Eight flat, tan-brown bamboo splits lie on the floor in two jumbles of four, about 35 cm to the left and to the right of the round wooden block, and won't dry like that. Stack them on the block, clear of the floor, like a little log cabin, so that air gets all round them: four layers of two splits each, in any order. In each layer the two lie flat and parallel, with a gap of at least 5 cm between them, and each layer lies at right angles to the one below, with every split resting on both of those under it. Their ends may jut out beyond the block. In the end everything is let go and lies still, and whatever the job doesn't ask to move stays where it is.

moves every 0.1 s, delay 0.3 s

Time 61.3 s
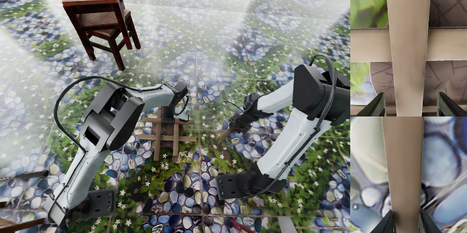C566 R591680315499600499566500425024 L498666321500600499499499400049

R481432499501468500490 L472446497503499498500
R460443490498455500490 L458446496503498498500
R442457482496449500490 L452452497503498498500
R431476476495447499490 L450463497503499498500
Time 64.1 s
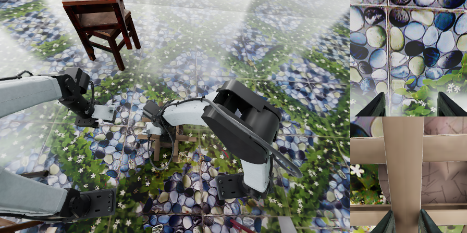C566 R499661298500600498504502600024 L424638306501600500505500400049

L500501497
hold
hold
hold
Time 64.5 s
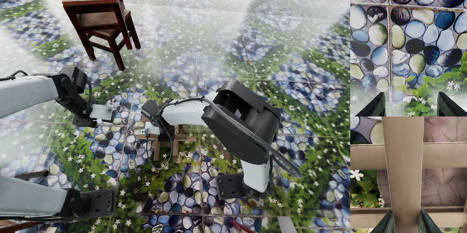C566 R498661298500600499503501600024 L423637305501600501505501400049

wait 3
R500505501
R500509502
R500511502
R499509504
R497508505
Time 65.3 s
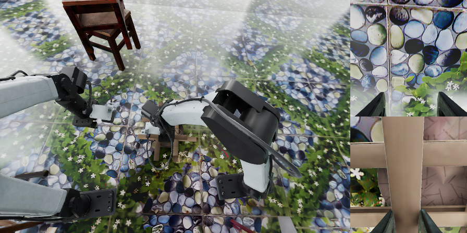C566 R499662298501600498503502600024 L423637305501600500505500400049

R498508505
R499509505
R499508504
R499507503
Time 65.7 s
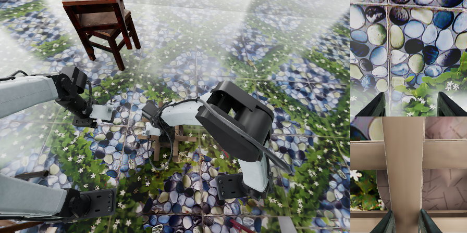C566 R499665298502600498502502600024 L423637305501600500505500400049

R500505503
R500503503
R501502502
R501502502
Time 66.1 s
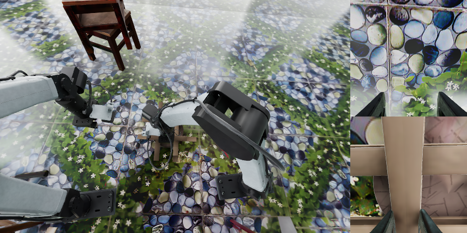C566 R498666298501600498502502600024 L423637305501600500505500400049

R501502502
R502502501
R502502500
R502501500
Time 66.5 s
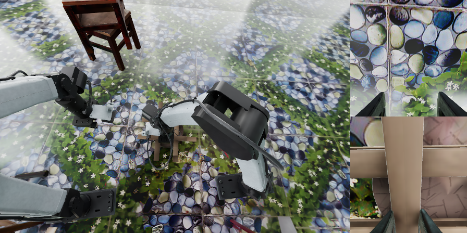C566 R498667298500600499502501600024 L423637305501600500505500400049

hold
hold
R501500500500500500526
R501500500500500500526
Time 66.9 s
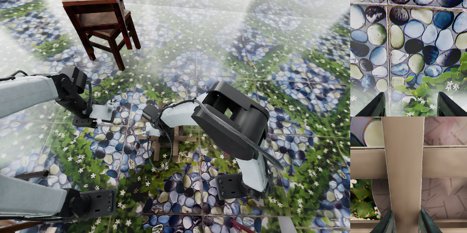C566 R498667298500600499502501600024 L423637305501600500505500400049

R500500500500500500523
hold
hold
hold
hold
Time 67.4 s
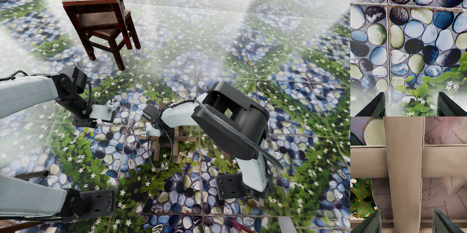C566 R498667298500600499502501600050 L423637305501600500505500400049

R500492501
R500484501
R507467501
R514451502
R536441504
R557442504
R577455501
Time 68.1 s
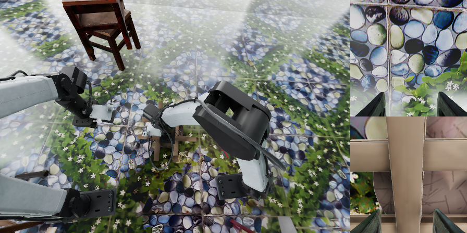C566 R500663298501600498502502600050 L423637305501600500505500400049

R583464500498498498500
R583472500498496498500
R581475500499495499500
R569480499499494499500
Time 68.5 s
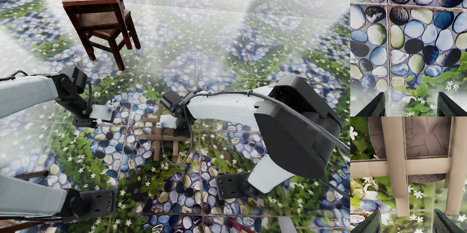C566 R521647302499600500507500600050 L423637305501600500505500400049

R558484497499493499500
R539489496499492499500
R526492494498492500500
R512494494499493500500
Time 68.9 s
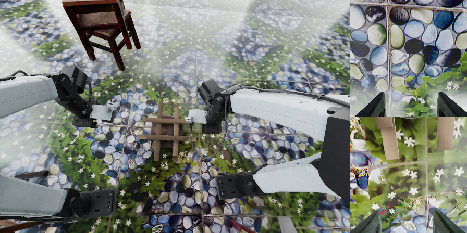C566 R547640304500600500510500600050 L423637305501600501505501400049

R505495494499495500500
R501495494499496500500
R500495495
R500495495
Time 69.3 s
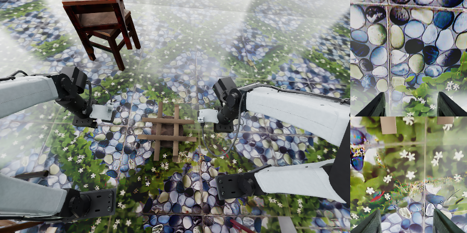C566 R552640304500600500504500600050 L423637305501600501505501400049

R500495496
R500496496
R500497497
R500499498
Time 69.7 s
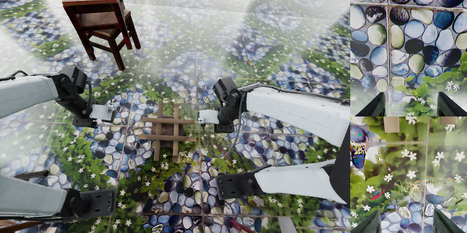C566 R553639303500600499502501600050 L423637305501600501505501400049

hold
hold
hold
hold
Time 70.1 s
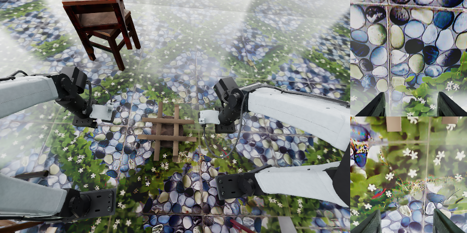C566 R553638303501600499502501600050 L423637305501600501505501400049

hold
hold
hold
hold
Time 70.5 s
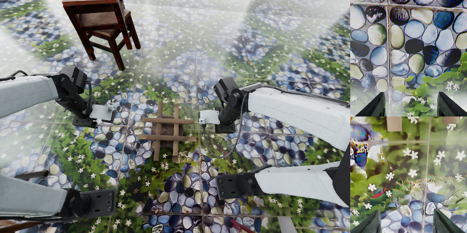C566 R553638303501600499502501600050 L423637305501600501505501400049

hold
hold
hold
hold
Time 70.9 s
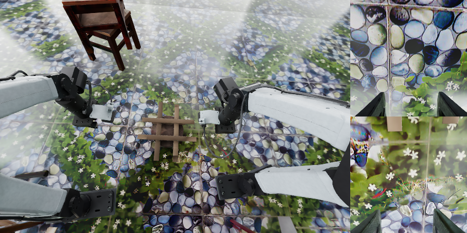C566 R553638303501600499502501600050 L423637305501600501505501400049

hold
hold
hold
hold
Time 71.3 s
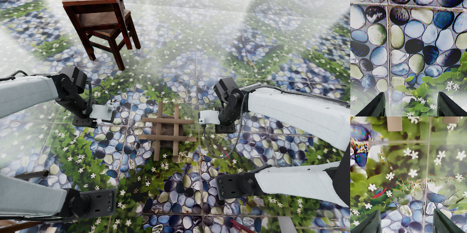C566 R553638303501600499502501600050 L423637305501600501505501400049

done
